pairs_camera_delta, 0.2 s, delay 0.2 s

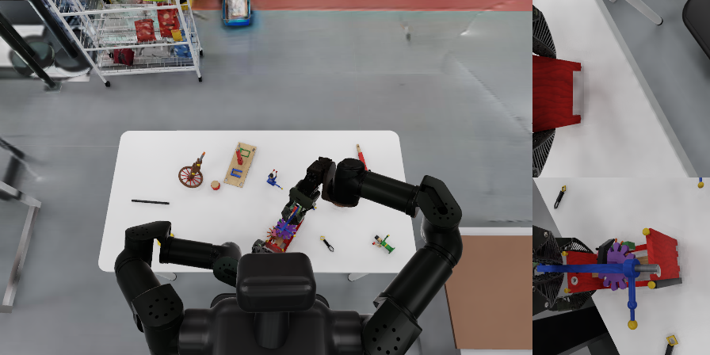R 75 147 1191, -32 68 66, 79 57 -21, 8. L 33 262 1305, 26 -8 96, -86 -48 20, 74. Camera 1346, -1 -37 -93

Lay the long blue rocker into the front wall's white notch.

R: position x=-3 y=+33 z=+21 rotation rx=-0.9 ry=-1.9 rz=-5.5 grip=-8 | L: position x=+0 y=+0 z=+0 rotation rx=+0.1 ry=+0.0 rz=+0.0 grip=-41
